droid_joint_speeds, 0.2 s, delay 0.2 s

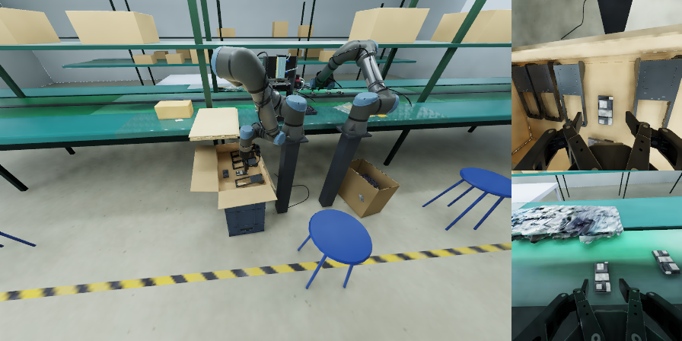R joints -90 -143 -77 -6 88 3, 895 -357 784, 70 -5 -71, -7 -100 0, 62. L joints 36 -144 -152 21 77 214, 6 527 536, 21 3 -98, -98 -4 -21, 84. Camera -926 608 1254, 77 -13 -63, -17 -99 0

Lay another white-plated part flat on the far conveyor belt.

[0.00, 0.00, 0.00, 0.00, 0.00, 0.00, 0.29, 0.02, -0.20, 0.06, 0.13, 0.00, 0.02, 0.30]
